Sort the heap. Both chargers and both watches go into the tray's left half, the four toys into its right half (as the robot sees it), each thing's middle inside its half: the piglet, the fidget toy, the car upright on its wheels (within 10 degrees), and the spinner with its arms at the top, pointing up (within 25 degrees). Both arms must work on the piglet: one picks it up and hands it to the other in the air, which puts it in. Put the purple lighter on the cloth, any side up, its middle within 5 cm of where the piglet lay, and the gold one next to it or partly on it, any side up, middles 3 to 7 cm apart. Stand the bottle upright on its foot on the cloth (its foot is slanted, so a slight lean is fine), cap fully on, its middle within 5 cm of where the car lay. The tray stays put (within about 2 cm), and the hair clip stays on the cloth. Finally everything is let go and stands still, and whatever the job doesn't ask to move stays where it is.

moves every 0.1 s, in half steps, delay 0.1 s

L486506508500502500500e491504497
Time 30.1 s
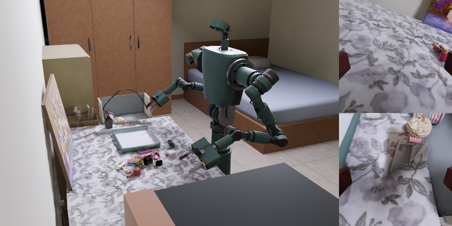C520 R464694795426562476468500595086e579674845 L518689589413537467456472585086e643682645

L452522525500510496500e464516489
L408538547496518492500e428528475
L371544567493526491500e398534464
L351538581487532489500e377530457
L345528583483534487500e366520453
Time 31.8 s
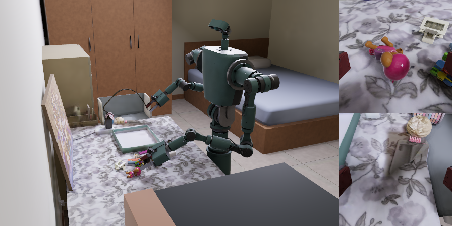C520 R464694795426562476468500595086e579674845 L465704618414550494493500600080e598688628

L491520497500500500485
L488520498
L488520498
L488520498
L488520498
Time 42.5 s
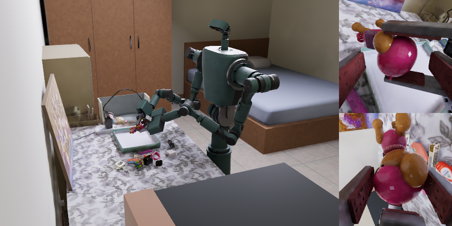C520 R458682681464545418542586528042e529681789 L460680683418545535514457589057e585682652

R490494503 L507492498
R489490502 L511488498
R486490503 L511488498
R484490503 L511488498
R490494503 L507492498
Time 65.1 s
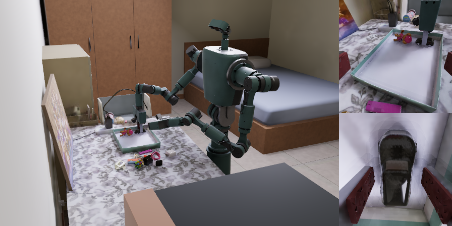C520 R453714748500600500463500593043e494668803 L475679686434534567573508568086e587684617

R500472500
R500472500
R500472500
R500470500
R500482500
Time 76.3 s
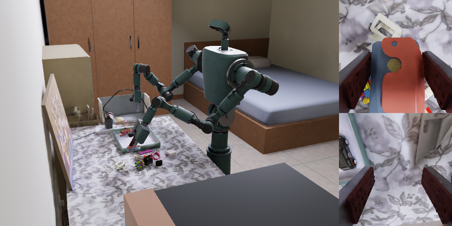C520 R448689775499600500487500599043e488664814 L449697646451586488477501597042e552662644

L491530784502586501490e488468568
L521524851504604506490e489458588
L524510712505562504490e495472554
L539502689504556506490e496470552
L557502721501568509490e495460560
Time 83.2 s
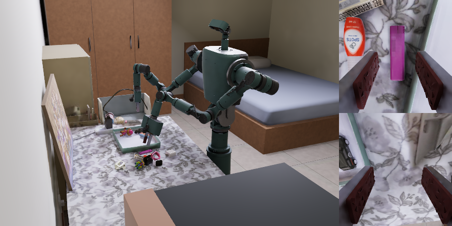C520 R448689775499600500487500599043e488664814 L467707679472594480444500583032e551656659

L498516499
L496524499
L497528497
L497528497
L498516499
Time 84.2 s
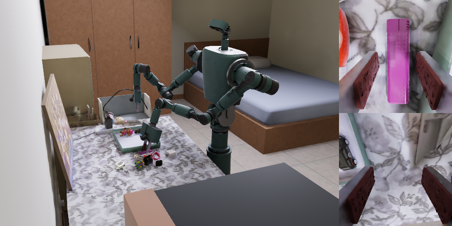C520 R448689775499600500487500599043e488664814 L466717678472594480444500583032e551657658

L498506499500500500475
L500502500500500500475
L500500500500500500487
L500500500500500500487
L500500500500500500487
L500488500
L500476500
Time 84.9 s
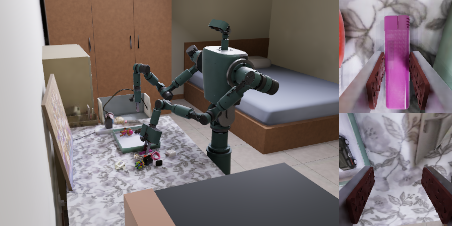C520 R448689775499600500487500599043e488664814 L466718678472594480444500583021e551657658

L500472500
L500472500
L500472500
L500472500
L500484500
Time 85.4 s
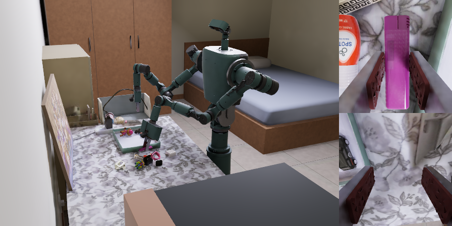C520 R448689775499600500487500599043e488664814 L466712677472594480444501583021e550657658

L500494500
hold
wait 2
L491484456499498497490e491500479
L477444361498494495490e474494433
L469400295498490495490e463484399
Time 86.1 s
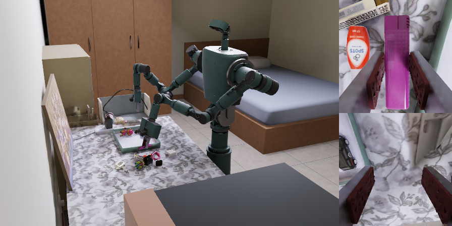C520 R448689775499600500487500599043e488664814 L465707670474594480443502582021e549656655

L477404327501490498490e468480414
L491452422e485488460
L499490485
hold
hold
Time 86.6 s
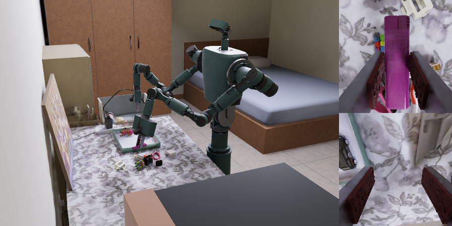C520 R448689775499600500487500599043e488664814 L461693643476595478439503579021e544654639

hold
L492526459500498500490e503508475
L476580363499492502490e512522421
L476612284500486506490e523528381
L488584308500488506490e526520396
L499534410499494504490e511506453
L500506483
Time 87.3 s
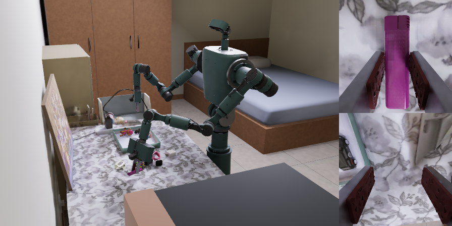C520 R448689775499600500487500599043e488664814 L458711608475594477433501575021e548658622

hold
hold
hold
L500512500
L500524500
L502516501
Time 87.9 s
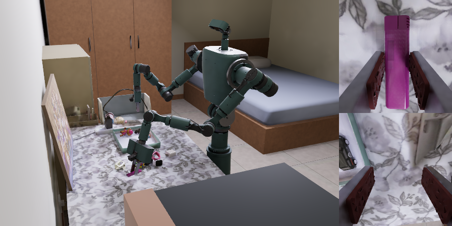C520 R448689775499600500487500599043e488664814 L457712608474594477434500575021e548658621

L500516500
L500524500
L500522500
L500516500
L501508498500500500514
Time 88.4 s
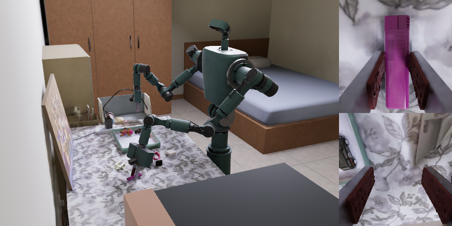C520 R448689775499600500487500599043e488664814 L457717608474594477434500575021e549659621

L503502499501500498514
L500500500500500500508
hold
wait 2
L502488501
L503476503
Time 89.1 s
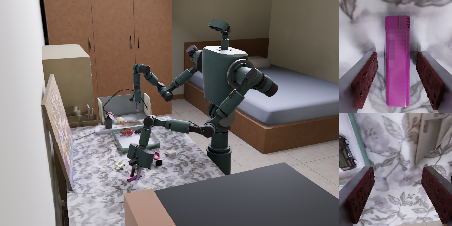C520 R448689775499600500487500599043e488664814 L457718608474594477433500575034e549659622

L503472503
L503474503
L503474503500500500516
L505472504500500500516
L503472503500500500506
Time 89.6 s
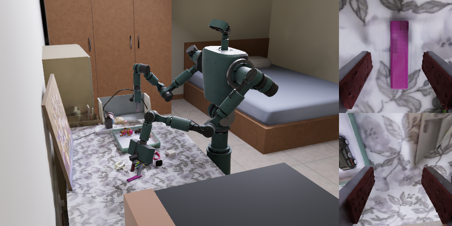C520 R448689775499600500487500599043e488664814 L459711608474594477433500574047e549659622

L503472503
L503472503
L503472503
L502484501
L500496500
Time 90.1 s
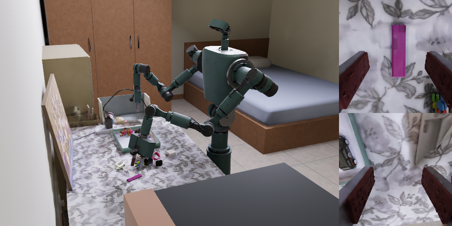C520 R448689775499600500487500599043e488664814 L459704609474594477433500574050e548658622

hold
hold
L498500506500504500500e498498499
L493498519501516498500e497496497
L487496536501530498500e496494494
L481492553500542500500e495494492
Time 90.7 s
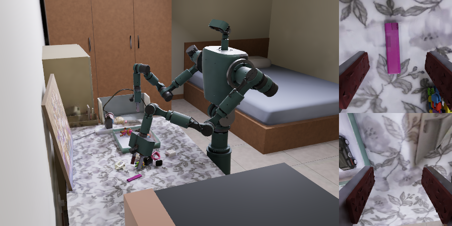C520 R448689775499600500487500599043e488664814 L458704613473594480440500580050e548658621

L479494567501554498500e493492489
L482494578501562498500e492488486
L487492587502566501500e493490485
L494494592502570501500e495490485
L502498592500570500500e492488486
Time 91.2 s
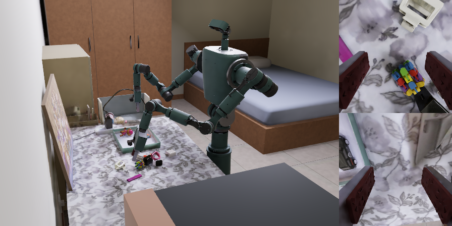C520 R448689775499600500487500599043e488664814 L454702633468595497492500600050e546655618

L510500589499568502500e492488486
L515500580501564503500e494490487
L519502571502554501500e495490490
L519502558500544500500e495490492
L516502542499534502500e496492492
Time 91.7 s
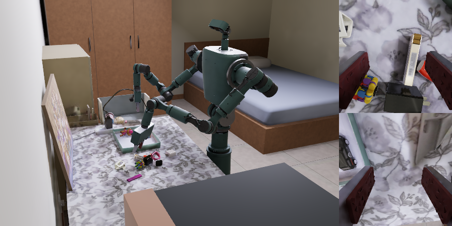C520 R448689775499600500487500599043e488664814 L458702655471594516548500588050e545653615

L508502524502520501500e500496496
L503500510502506501500e500500500
hold
hold
hold
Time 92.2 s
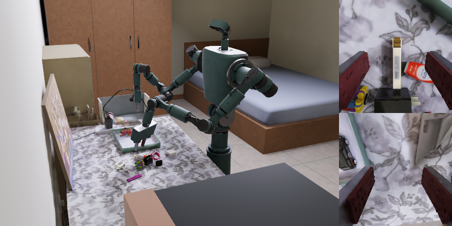C520 R448689775499600500487500599043e488664814 L459702659472594520558500581050e544652614

hold
L498512499500500500483
L497524501500500500483
L497528503500500500492
L497528503
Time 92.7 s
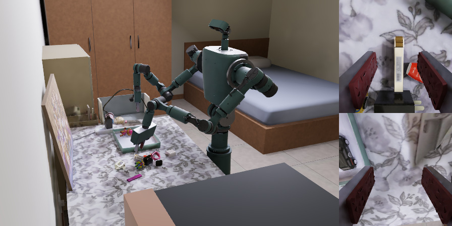C520 R448689775499600500487500599043e488664814 L458705659472594520558500581035e545652615

L499516502
L499516504
L497524503
L497516501
L497516501e503508516
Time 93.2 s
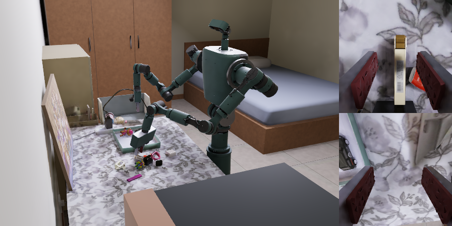C520 R448689775499600500487500599043e488664814 L458710659472594520558500582034e545654616

L497524503e504510518
L500518504
L499516504
L497524503
L497516503
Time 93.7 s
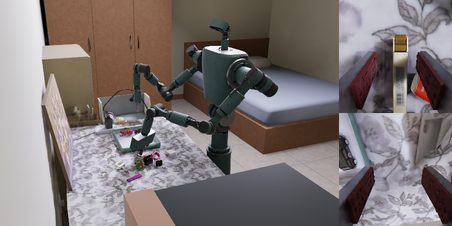C520 R448689775499600500487500599043e488664814 L457715660472594520558500581034e546655619

L499510502
L497510501
L499508502500500500467
L499502502500500500467
L500500500500500500481
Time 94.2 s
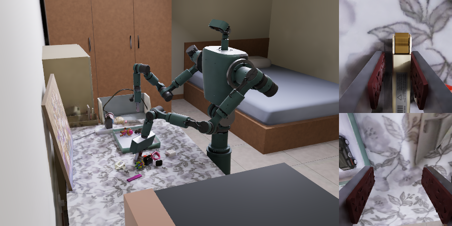C520 R448689775499600500487500599043e488664814 L457718660472594520558500581016e546655619

L500500500500500500488
L500500500500500500488
L500500500500500500488
L500488500
L500476500
L500472500
L500472500
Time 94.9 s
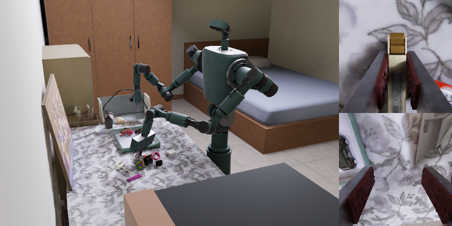C520 R448689775499600500487500599043e488664814 L457716661472594520558500581013e546655619

L500472500503484497490
L500470500509470493490
L498472499511466493490
L497472501511464493490
L500472500509470493490
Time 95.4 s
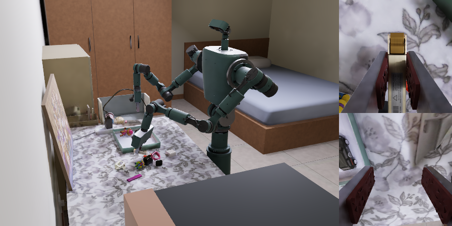C520 R448689775499600500487500599043e488664814 L457708660472594520539492592013e545654620

L500470500507476494490
L500470500503488497490
L500472500
L500472500
L498472499
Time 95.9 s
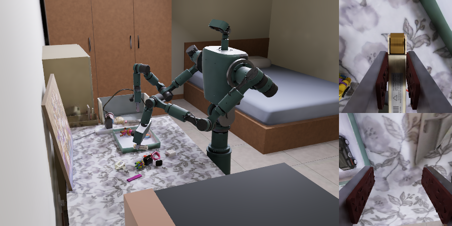C520 R448689775499600500487500599043e488664814 L457701660473594519526488596013e544653621

L498482499
L500494500
hold
hold
hold
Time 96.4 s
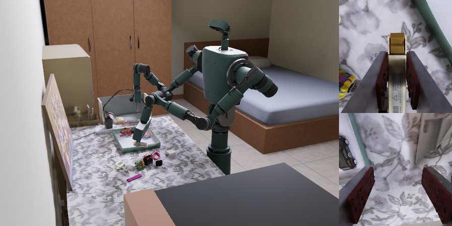C520 R448689775499600500487500599043e488664814 L457698660473594520526488596013e543652621

hold
L495504483500492500490e503504497
L489516438496470499490e508510490
L486530382492446497490e515516482
L493540335491428497490e522522474
L504544310488418498490e526524471
L519542304487416500490e526522471
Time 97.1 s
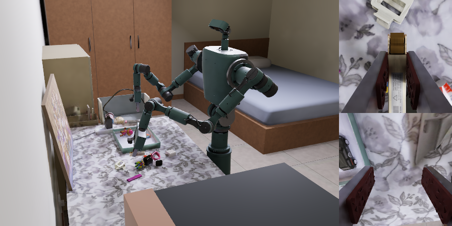C520 R448689775499600500487500599043e488664814 L454703633469595502482492598013e546655617

L531536319487422500490e524520475
L533526354487438500490e520514482
L524514411491464501490e513510488
L510506467497488501490e507506494
L502502494
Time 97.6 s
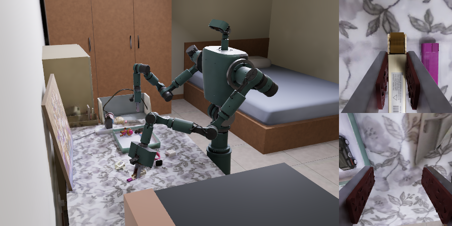C520 R448689775499600500487500599043e488664814 L461710596474594477434500575013e551659612

hold
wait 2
L500512500
L502524501
L502528501
L500528500
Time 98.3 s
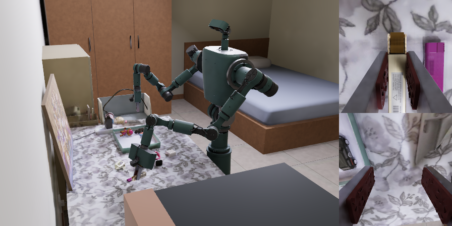C520 R448689775499600500487500599043e488664814 L461713596474594477434500575013e552660612

L500516500
L500512500
L500512500
L500508500500498500514
L500502500500500500514
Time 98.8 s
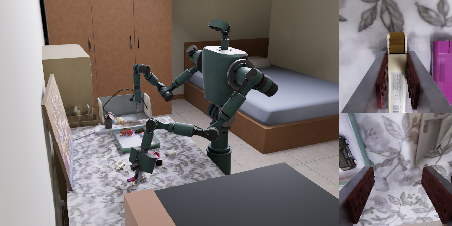C520 R448689775499600500487500599043e488664814 L461717596474594477433500575015e553660612

L500500500500500500509
hold
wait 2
L502488501
L504476501
L503472503
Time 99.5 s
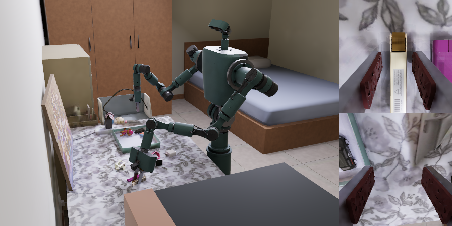C520 R448689775499600500487500599043e488664814 L461716596475594477433500574026e553660612

L503472503
L503472503
L503472503
L505474504500500500540
L505472504500500500540
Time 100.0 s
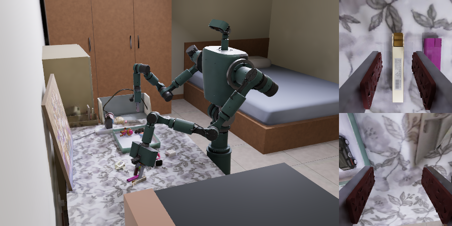C520 R448689775499600500487500599043e488664814 L462709597475594477433500574033e552660612

L502484501500500500535
L500496500500500500517
hold
hold
hold
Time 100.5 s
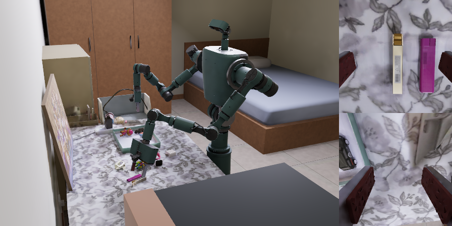C520 R448689775499600500487500599043e488664814 L463706598475594477433500574076e552660612

L499498504497506501500e503504499
L498496512497520503500e514512492
L497492525495536507500e527522484
L504492542492550510500e540534479
L513492562489564513500e552540475
L527492583486574514500e561544474
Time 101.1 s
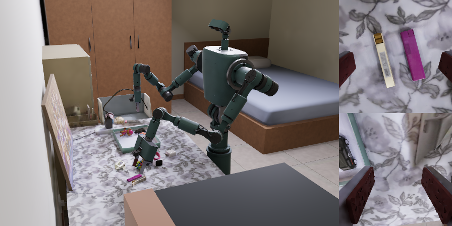C520 R448689775499600500487500599043e488664814 L462703605462591482460501592076e558664609

L542492601488578515500e565542473
L556490614491580514500e567538474
L569486619491578514500e567532476
L577484614493572514500e563528479
L576484599497560514500e556522482
